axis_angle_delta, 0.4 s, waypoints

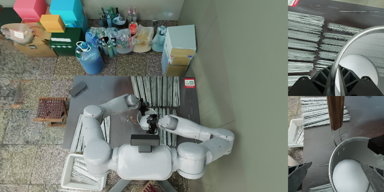R 248 -14 265, 13 60 -79, 98 -20 1, 82. L 382 -32 194, 3 -58 -82, -99 -13 6, 7. Camera -12 11 1540, 36 0 -93, 1 -100 1

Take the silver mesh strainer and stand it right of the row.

right position: 0.0 0.0 0.0; rotation: 0.16 0.35 0.92 0.1
left position: 1.9 1.6 0.3; rotation: 0.58 -0.36 -0.73 9.0; gripper: 0.0
